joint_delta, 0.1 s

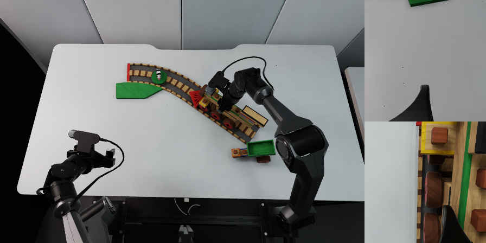R joints 22 121 -93 4 58 -36, 412 -117 103, 12 14 -98, 81 -59 1, 38. L joints 34 50 -23 -44 46 72, 198 313 174, 57 -9 -82, -17 -98 -1, 74. Camera -5 37 954, 37 1 -93, 2 -100 0

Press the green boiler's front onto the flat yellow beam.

R477467583549419452499 L500500500500500500501
